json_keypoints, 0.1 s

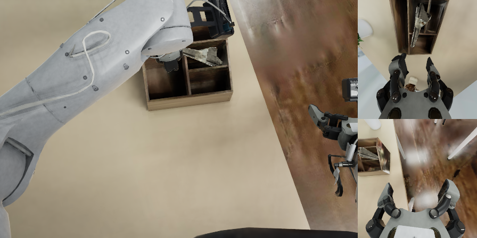R 454 -244 198, 80 11 -59, 14 -99 0, 121. L 532 97 218, 21 -1 -98, -93 -31 -20, 48. Camera 185 53 1017, 26 2 -97, 7 -100 0
{"right": {"points": [358.3, -257.1, 268.6, 444.7, -174.1, 198.0, 464.0, -313.4, 197.9]}, "left": {"points": [506.7, 98.7, 335.1, 500.7, 86.7, 211.1, 563.9, 107.5, 224.7]}}

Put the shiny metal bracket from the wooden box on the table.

{"left": {"points": [521.7, 81.7, 335.2, 510.7, 77.6, 211.2, 574.7, 93.3, 223.0]}}
